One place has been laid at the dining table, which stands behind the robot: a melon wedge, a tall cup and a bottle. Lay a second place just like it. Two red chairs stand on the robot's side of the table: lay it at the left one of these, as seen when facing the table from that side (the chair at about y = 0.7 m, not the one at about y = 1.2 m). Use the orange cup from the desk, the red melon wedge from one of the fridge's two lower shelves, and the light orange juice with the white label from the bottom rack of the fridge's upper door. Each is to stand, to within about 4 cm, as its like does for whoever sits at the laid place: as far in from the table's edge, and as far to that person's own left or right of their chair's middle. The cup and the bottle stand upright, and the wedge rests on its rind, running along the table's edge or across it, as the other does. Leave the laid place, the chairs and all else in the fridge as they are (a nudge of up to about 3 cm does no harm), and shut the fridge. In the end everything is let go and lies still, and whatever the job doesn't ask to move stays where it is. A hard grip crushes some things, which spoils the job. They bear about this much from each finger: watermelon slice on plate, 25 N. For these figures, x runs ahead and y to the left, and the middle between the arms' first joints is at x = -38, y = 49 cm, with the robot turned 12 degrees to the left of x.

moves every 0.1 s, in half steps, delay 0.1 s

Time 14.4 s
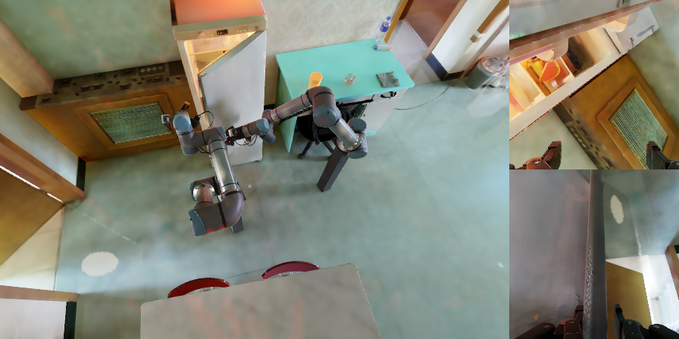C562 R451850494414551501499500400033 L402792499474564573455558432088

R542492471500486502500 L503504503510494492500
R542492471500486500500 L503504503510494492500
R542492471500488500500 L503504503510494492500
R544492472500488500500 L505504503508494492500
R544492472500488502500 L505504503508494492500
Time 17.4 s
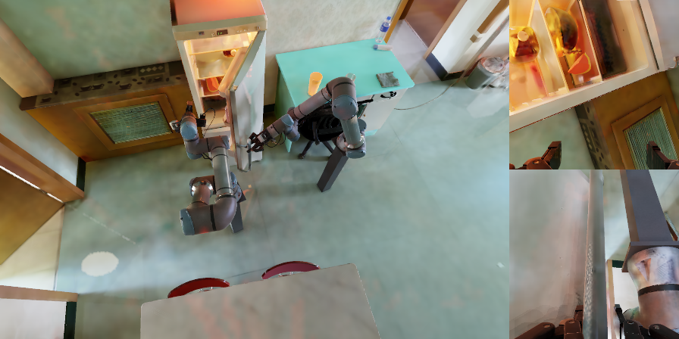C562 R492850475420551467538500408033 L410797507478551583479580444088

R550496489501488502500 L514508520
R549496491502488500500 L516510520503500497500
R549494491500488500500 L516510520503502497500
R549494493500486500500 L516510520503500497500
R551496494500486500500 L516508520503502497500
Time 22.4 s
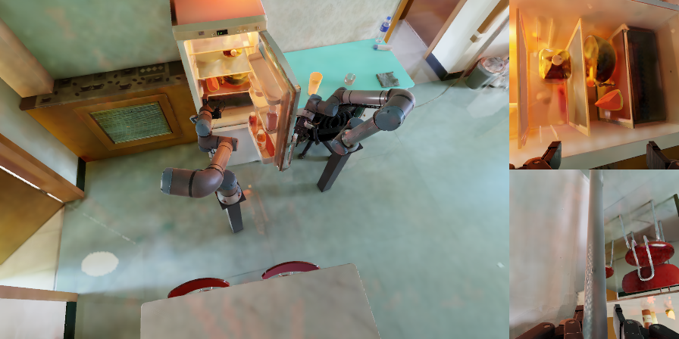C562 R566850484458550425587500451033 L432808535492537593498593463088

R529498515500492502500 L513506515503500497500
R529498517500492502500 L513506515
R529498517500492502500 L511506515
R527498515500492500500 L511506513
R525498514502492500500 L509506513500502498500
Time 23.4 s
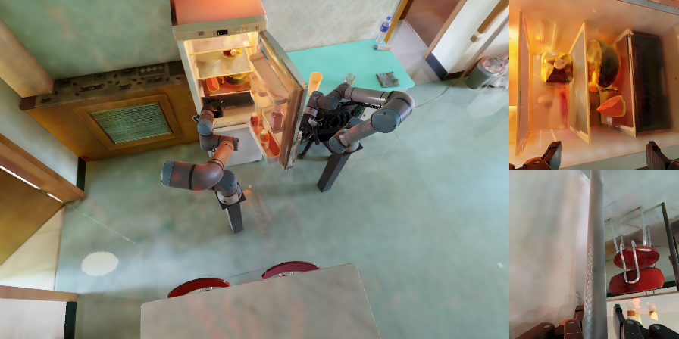C562 R573849488464550422591500458033 L435809539494535593500594465088

R515498508500496500500 L506504508
R513498507 L506504508
R511498507500496500500 L505504505
R511498507 L505504505
R509500506502496500500 L505504505500502500500
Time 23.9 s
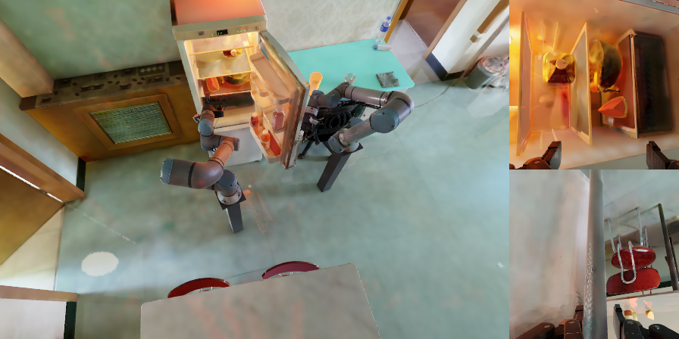C562 R575849489465550421591500460033 L436810540493534594501594466088

R509500506 L505504505
R507500506 L505502505
R507500504 L503502505
R507498504500496500500 L503502505
R507498504 L503502505
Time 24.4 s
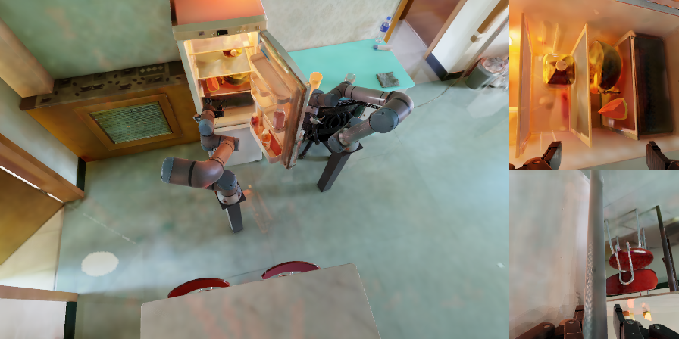C562 R577849490466550421592500461033 L437810540494534594501594466088

R507498504 L502502507
R507500506 L502502507500500500500
R509500506 L504500507
R507500506 L503500505
R505500503 L503498503
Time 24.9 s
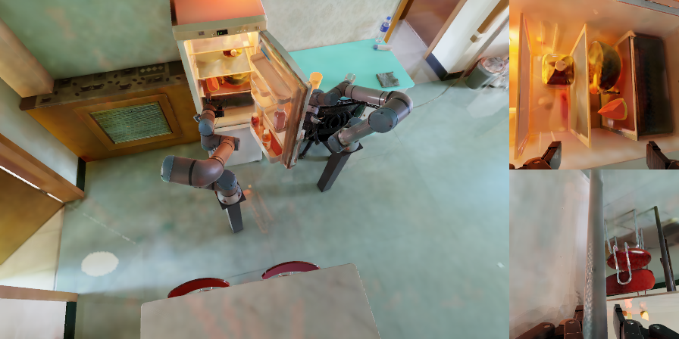C562 R578849490467550420593500462033 L437811541494534594501594466088

R503498503
hold
hold
hold
hold
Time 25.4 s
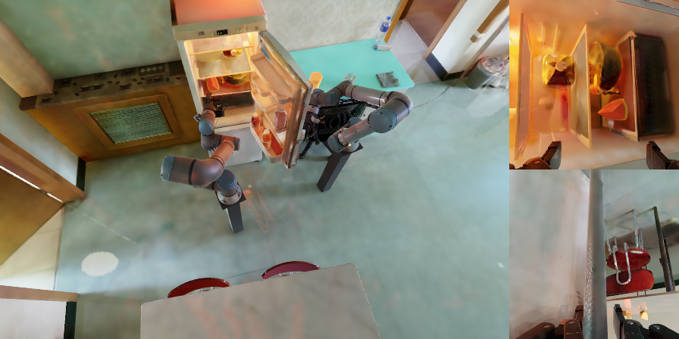C562 R578849491467550420593500462033 L437810541494534594501594466088

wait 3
L498502508
L498504526500498498500
L497510557499494498500
L496522594497490497500
L493536630496488499500
L492558661494484499500
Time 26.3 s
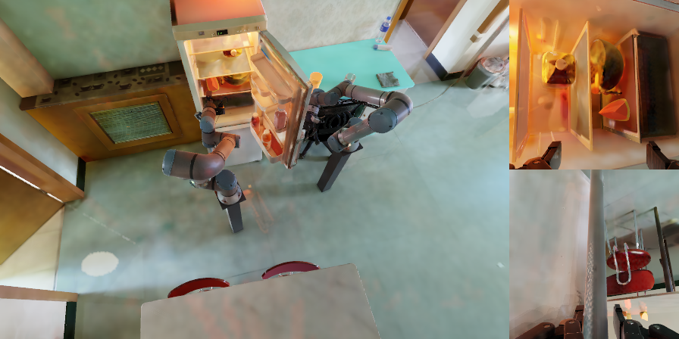C562 R578849491467550420593500462033 L437811547493535594502594465088

L490584687494482499500
L486612700492480498500
L483640706492478498500
L481666699492478498500
L485636649494484499500
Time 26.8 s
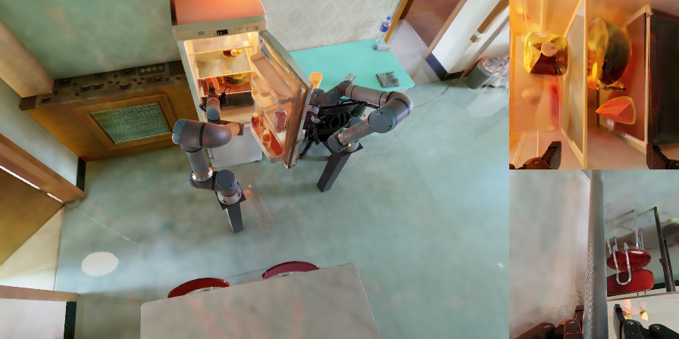C562 R578849491467550420593500462033 L436823574485538591506593463088

L484648634496484501500
L482652617496486501500
L482658607496486501500
L482648592496488499500
L484620568496490499500
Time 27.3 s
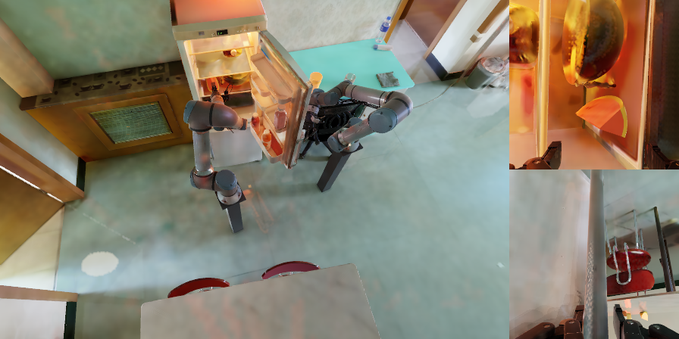C562 R578849491467550420593500462033 L434845595477540589509592461088

L488582542498494500500
L492552523
L495528511
L497516505
L498510501
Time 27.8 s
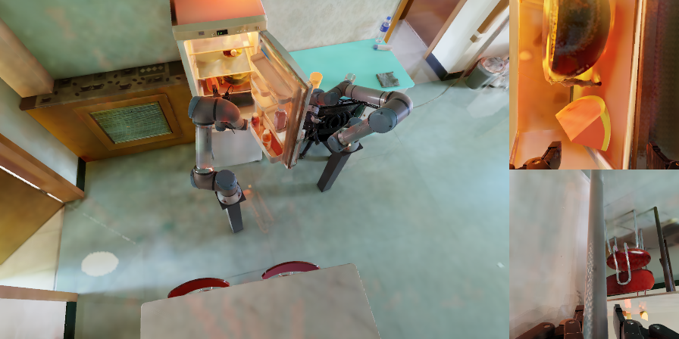C562 R578849491467550420593500462033 L432857602475541588511591460088

L498506501
L498504500
hold
hold
hold
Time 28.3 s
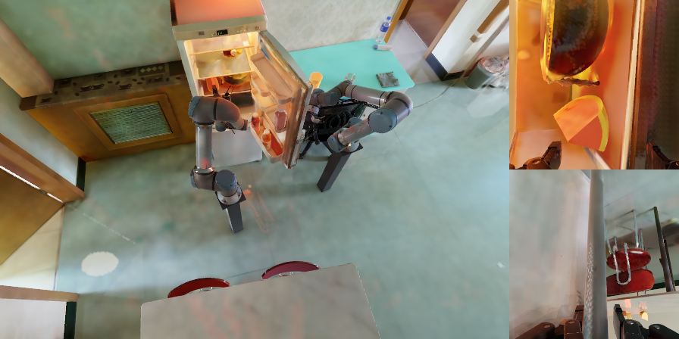C562 R578849491467550420593500462033 L432858602474541587511591460088

hold
L495502511
L492504523
L490506533
L488506540
L487508544500502500500
L487508546
L484508548500504500500
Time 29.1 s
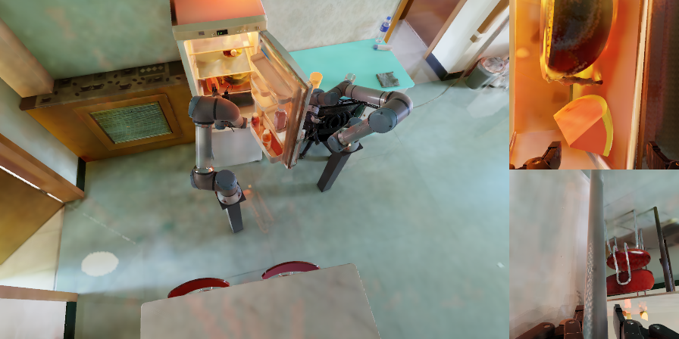C562 R578849491467550420593500462033 L430859607474541587511591460088

L489506538
L489504538
L489502538
L490502543
L489502545
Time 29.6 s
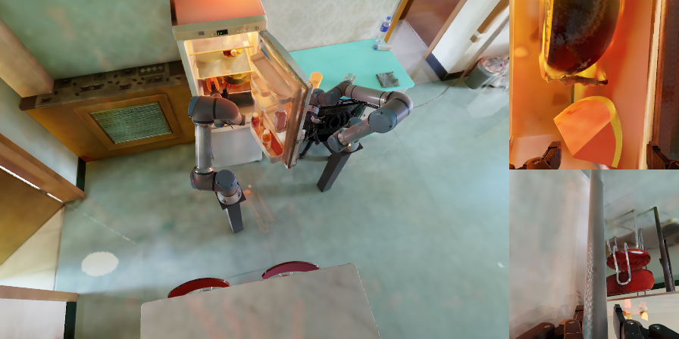C562 R578849491467550420593500462033 L428860613476541588511591460088

L489502547
L489500545
L490500543
L490500541
L492500531
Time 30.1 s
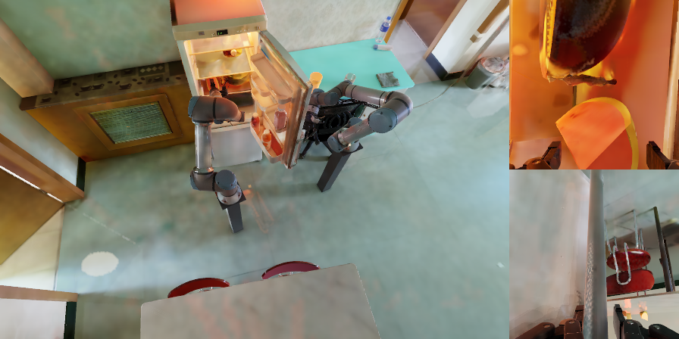C562 R578849491467550420593500462033 L427860620476541588511591460088

L493500527
L494500525
L494500525
L494502525
L494500523
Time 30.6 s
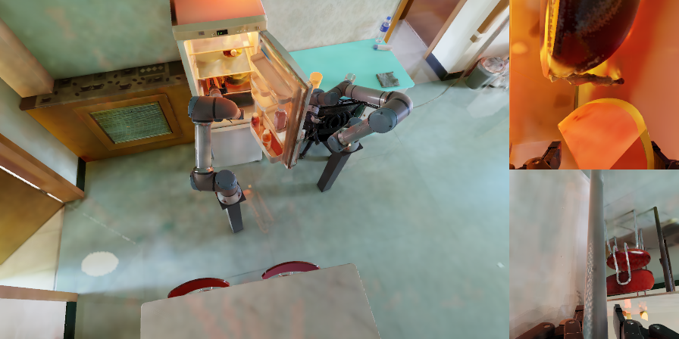C562 R578849491467550420593500462033 L425860624476541588511591460088

L495500521
L495500519
L496500517
L496500516
L497500514
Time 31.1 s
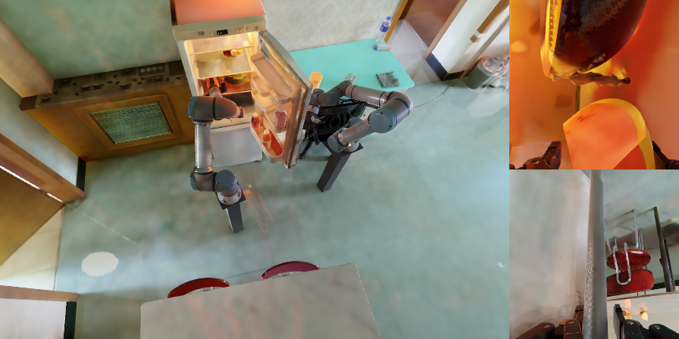C562 R578849491467550420593500462033 L424860627476541588511591460088

L499502512
L500502510
L500502510
L500502510
L498502510
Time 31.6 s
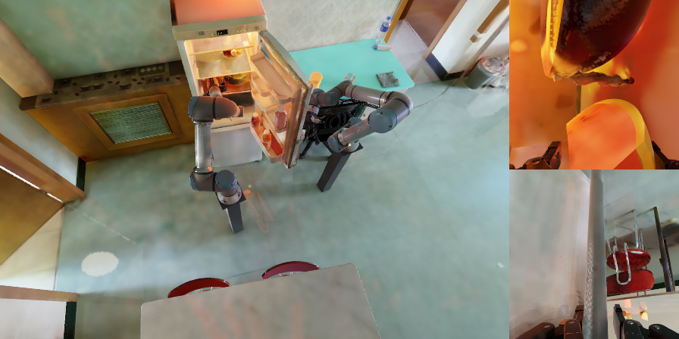C562 R578849491467550420593500462033 L424860629476541588511591460088

L498502508
L498494508510500502500
L498486508519500507500
L499486506517500506500
L501488504513500505500
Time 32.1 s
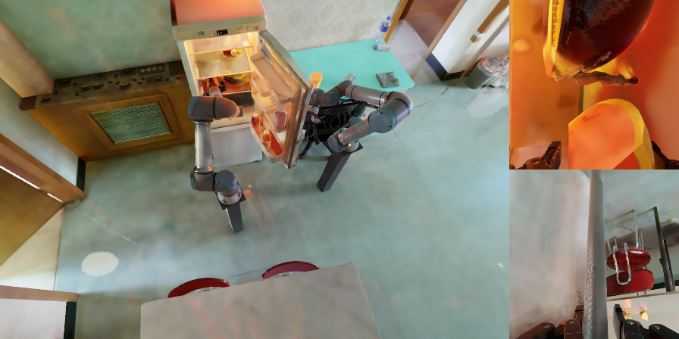C562 R578849491467550420593500462033 L423859630475538589510592463088

L503492503510500502500
L503494503
L503496503
L503498503
hold
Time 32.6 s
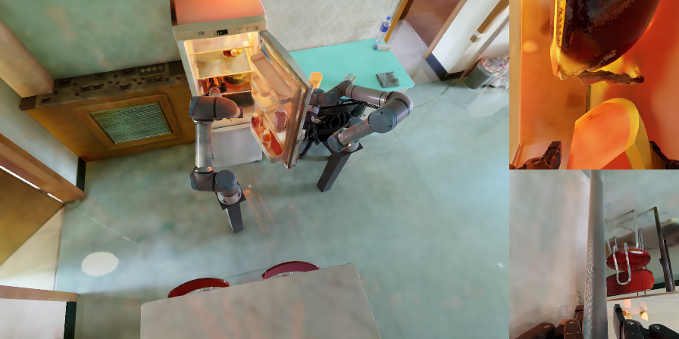C562 R578849491467550420593500462033 L423858630475533591508594468088

hold
hold
hold
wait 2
L498500500498500500488
L498500500498500500488
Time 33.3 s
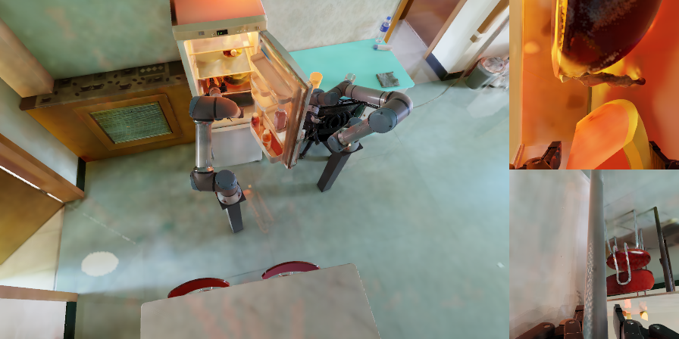C562 R578849491467550420593500462033 L424858631475533591508595468088

L498498500498500500488
L498496500
L499484496514500503500
L499472494527500507500
L503466488540500512500
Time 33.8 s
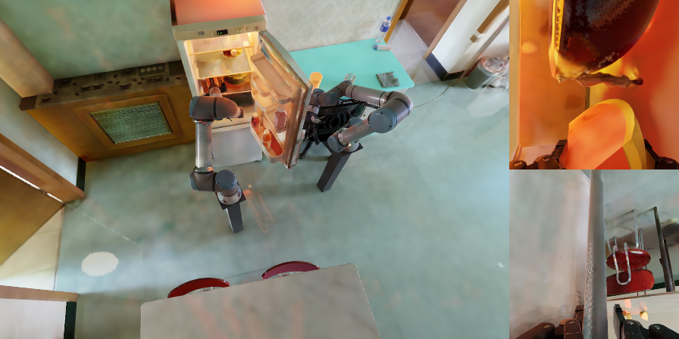C562 R578849491467550420593500462033 L424858631475532591508595469076

L504470484546500513500
L505478487538500511500
L504484491527500509500
L503494495516500504500
L503500497508500502500
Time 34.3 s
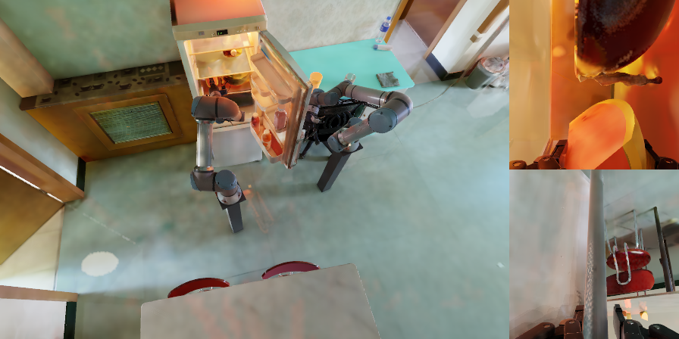C562 R578849491467550420593500462033 L424853629474513596503599487076

hold
L502504499
L502504500
hold
hold
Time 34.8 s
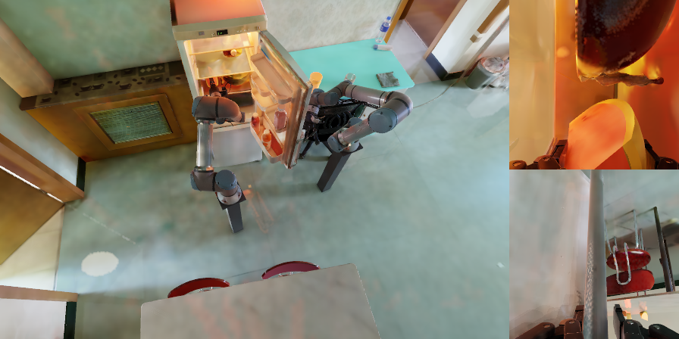C562 R578849491467550420593500462033 L424853629473510596502599490076

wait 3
L502502490
L510504459500496500500
L519508414500494500500
L525506362500490500500
L526500315500486500500
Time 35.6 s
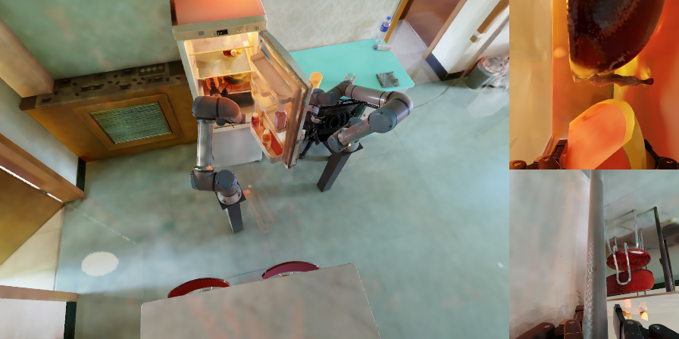C562 R578849491467550420593500462033 L425855624472511596502599490076

L521496277500484500500
L512488256502482500500
L502480256502482500500
L492476278502484500500
L489476324502488500500
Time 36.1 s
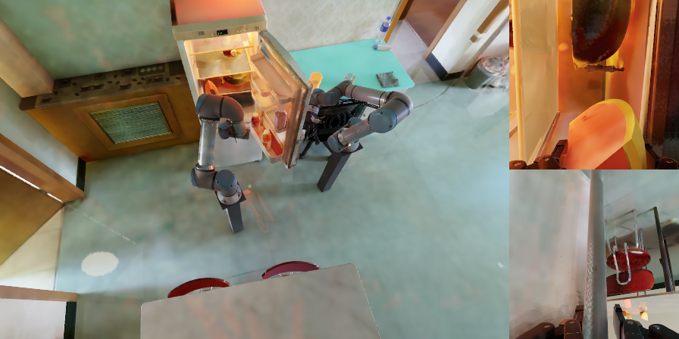C562 R578849491467550420593500462033 L428855593465511593503599490076

L489480382502492500500
L492486430
L496490464
L498494481
L500494492
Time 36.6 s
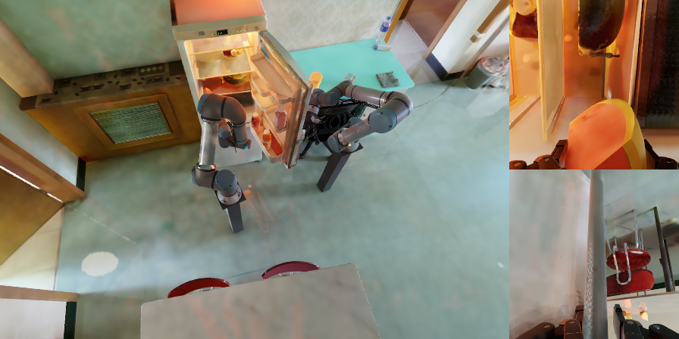C562 R578849491467550420593500462033 L427853576461510591503599490076

L499496494
L499496498
hold
hold
hold
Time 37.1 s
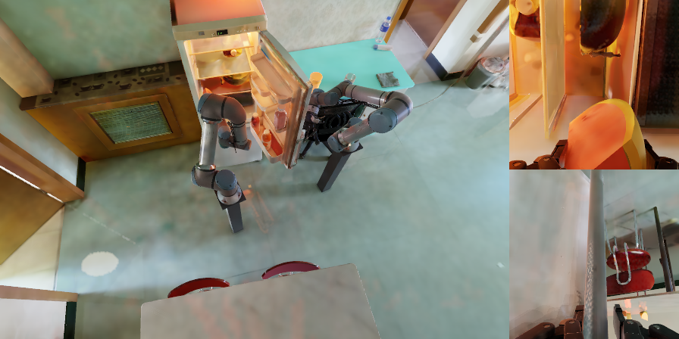C562 R578849491467550420593500462033 L427852575461510591503600491076

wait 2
L503494495
L514474475501494502500
L526448445505488505500
L537420408509482506500
L539398374510476509500
L533388345513470507500
L521390330511468507500
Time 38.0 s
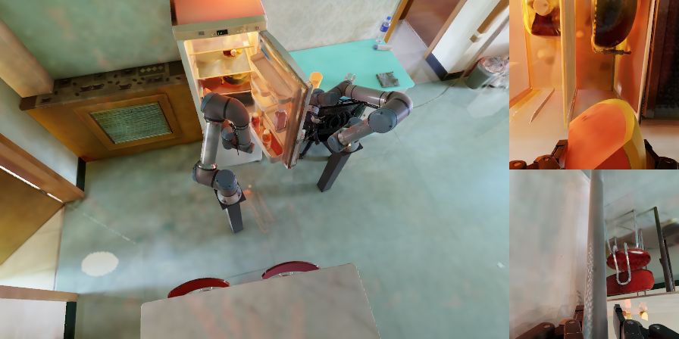C562 R578849491467550420593500462033 L431843565454506589501600494076

L507402327511470505500
L495422342508472502500
L489444376506478501500
L489466417504486501500
L491480451502492500500
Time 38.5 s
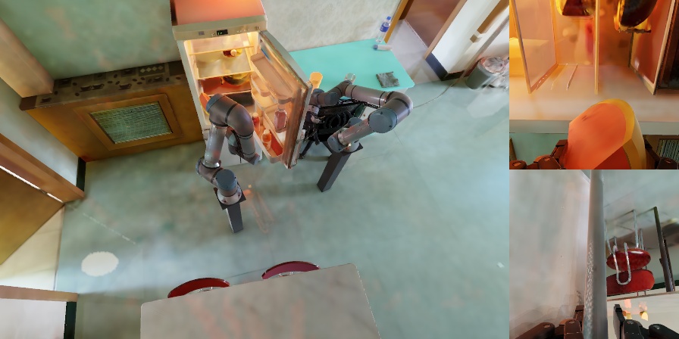C562 R578849491467550420593500462033 L432829542441500581500600500076

L496490474
L499496487
L499498494
L500500498
hold
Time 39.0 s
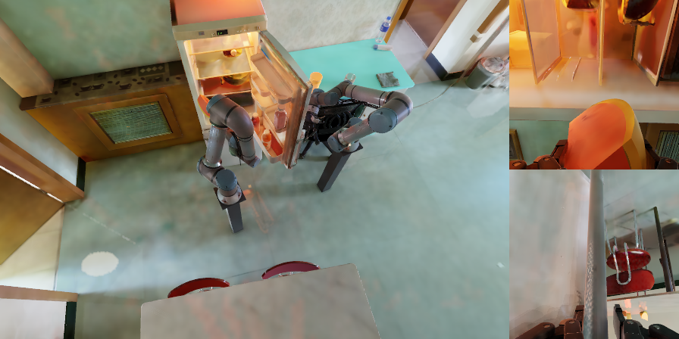C562 R578849491467550420593500462033 L431827537439499579500600500076

hold
L496500501
L479496501500498500500
L453488499500494500500
L419478493500490500500
L386470487500484500500
L353460477500480500500
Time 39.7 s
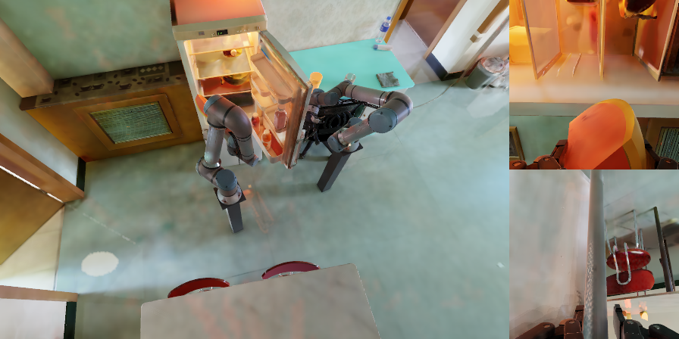C562 R578849491467550420593500462033 L426826537438500578499600500076

L324452462500476500500
L298444443500474500500
L279436418500472500500
L267430392500468500500
L320444409500476500500
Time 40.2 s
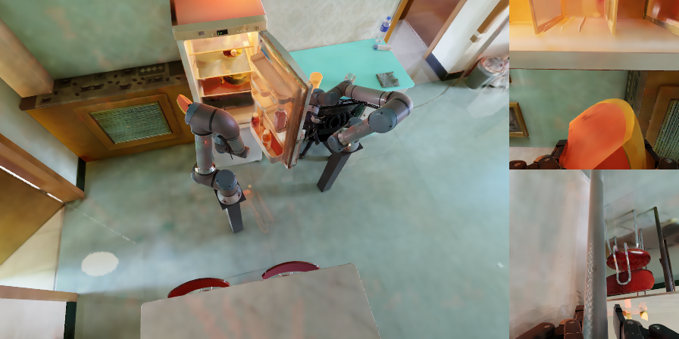C562 R578849491467550420593500462033 L400819530429500570499600500076

L319442388500474500500
L320438366500474498500
L310430335500470498500
L351444361500476498500
L357440342500476500500
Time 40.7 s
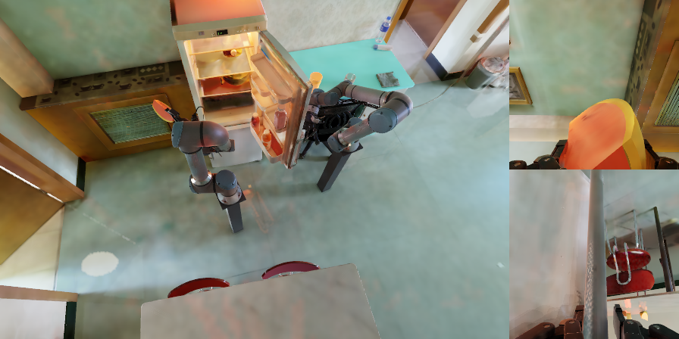C562 R578849491467550420593500462033 L371809512419500559500600499076

L367440326500474500500
L372436305500472500500
L382434288500472500500
L401436289502474500500
L422440302502476500500
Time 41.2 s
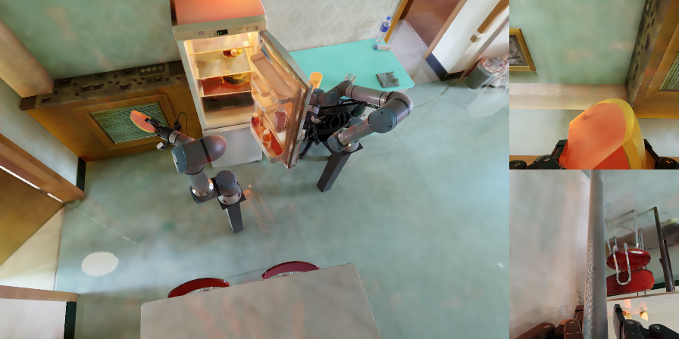C562 R578849491467550420593500462033 L351801486412500548500600499076

L444448324502480500500
L461458357500482500500
L474468395500488500500
L485478433500492500500
L491486461
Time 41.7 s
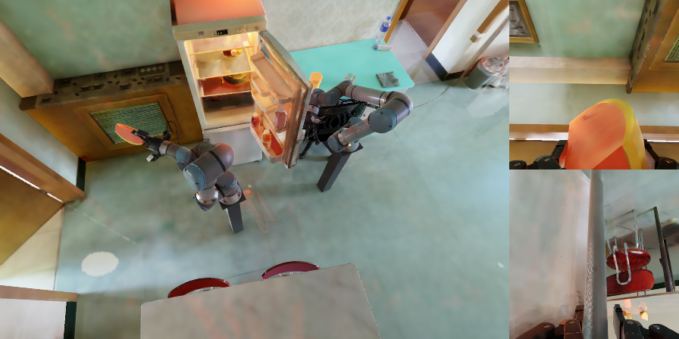C562 R578849491467550420593500462033 L342794461408500538500600499076

L495492480
L497494489
L497496495
L499496498
hold
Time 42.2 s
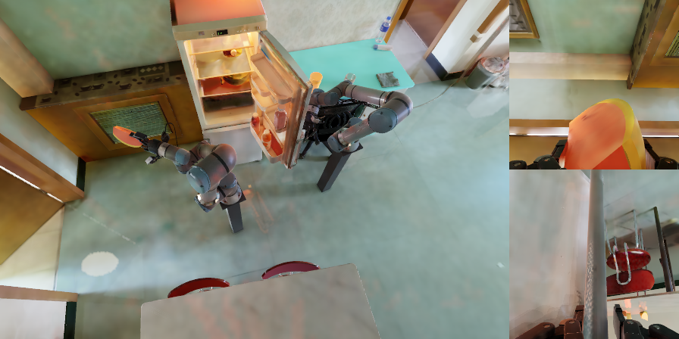C562 R578849491467550420593500462033 L341793457407500537500600499076

hold
L493500486500494500500
L477504443500480500500
L455506378500460500500
L438512296500434500500
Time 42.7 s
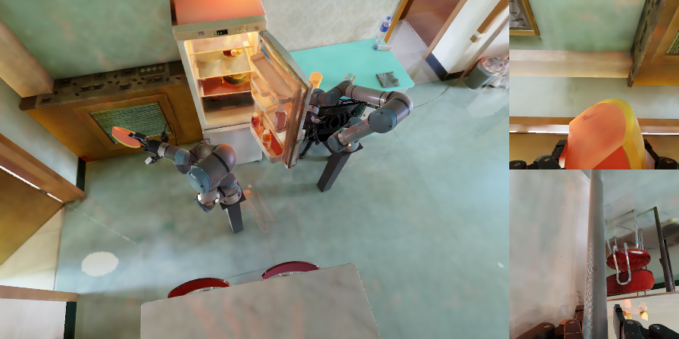C562 R578849491467550420593500462033 L340792455406500534500600500076

L436516211500408500500
L451514252500422500500
L473518193500404500500
L490514269500428500500
L518518204500408500500
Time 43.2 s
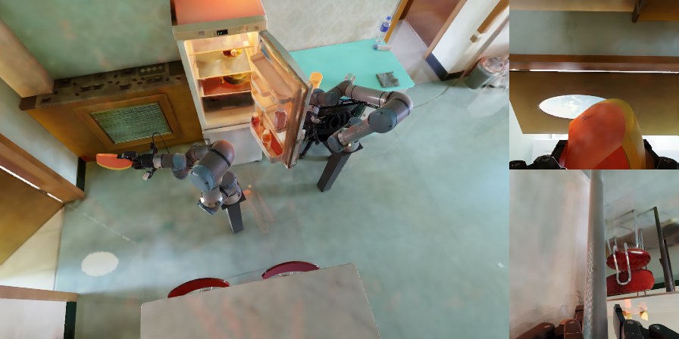C562 R578849491467550420593500462033 L332794419400500495500600500076

L522514273500430500500
L563520205500406500500
L557516273500428500500
L606520213500404500500
L592516281500426500500
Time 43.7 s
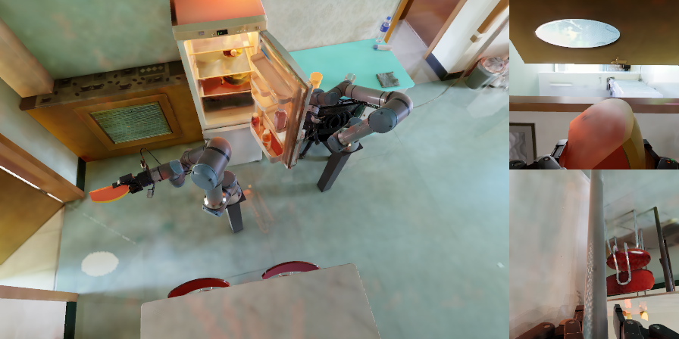C562 R578849491467550420593500462033 L336796379411500454500600500076

L644520235500404500500
L620516301500426498500
L673520270500408498500
L637516332500430498500
L683520312500416500500
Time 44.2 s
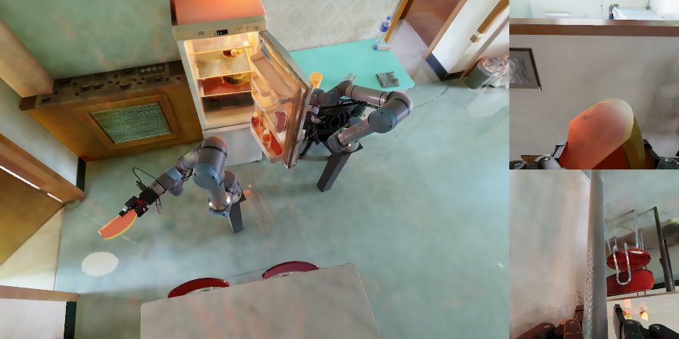C562 R578849491467550420593500462033 L355798343439500420500600500076

L715522315500408500500
L679518356500426500500
L690520369500424500500
L675518398500434500500
L646516422500446500500
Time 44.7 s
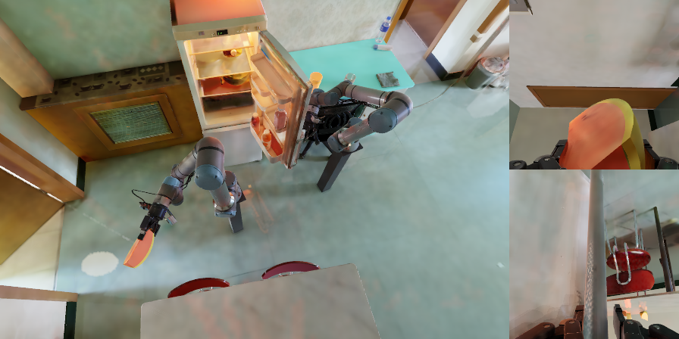C562 R578849491467550420593500462033 L382801318477500403500600500076

L605512449498462500500
L563508470498476500500
L532504485500488498500
L516504494500494498500
L507504498
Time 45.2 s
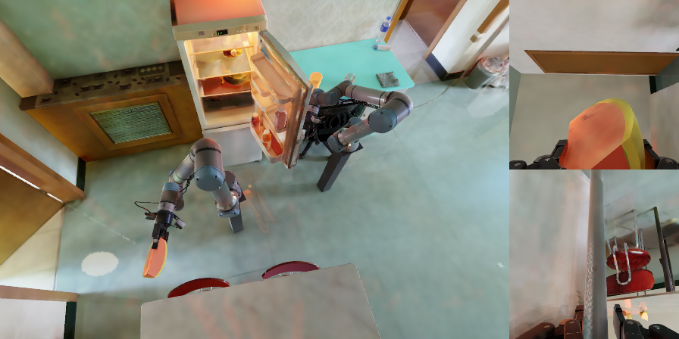C562 R578849491467550420593500462033 L397802310496500400500600500076

L504502499
hold
hold
hold
L500502498
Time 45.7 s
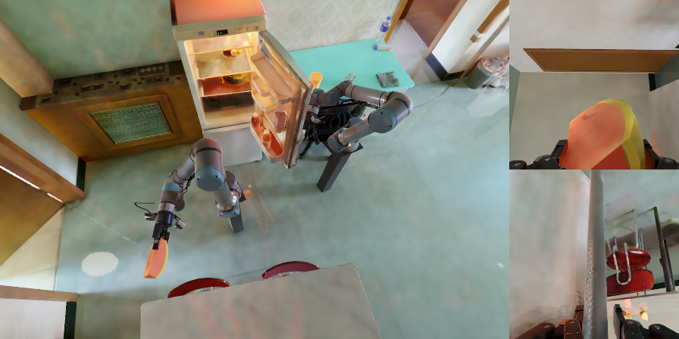C562 R578849491467550420593500462033 L398802310497500400501600500076

L503504488
L507508473500498498500
L514512452
L521518429501496496500
L533526407501496494500
L546534386502494492500
